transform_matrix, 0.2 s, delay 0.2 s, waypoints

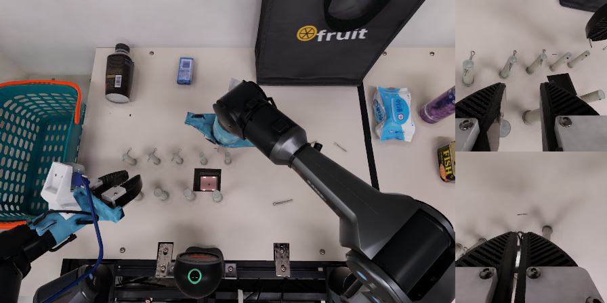R 312 -1 102, 14 16 -98, -25 -95 -19, 5. L 218 196 112, 63 -51 -58, -31 -86 41, 32. Camera 107 -24 691, 29 1 -96, 1 -100 -1
right matrix: 0.958 -0.247 0.143 0.312 -0.269 -0.950 0.161 -0.001 0.096 -0.193 -0.976 0.102; gripper: 0.005
left matrix: 0.710 -0.311 0.631 0.218 0.080 -0.855 -0.512 0.196 0.699 0.414 -0.582 0.112; gripper: 0.032

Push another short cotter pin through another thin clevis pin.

right matrix: 0.829 -0.542 0.140 0.318 -0.560 -0.809 0.178 0.011 0.017 -0.226 -0.974 0.101; gripper: 0.002
left matrix: 0.710 -0.305 0.634 0.218 0.082 -0.859 -0.505 0.197 0.699 0.411 -0.585 0.112; gripper: 0.033
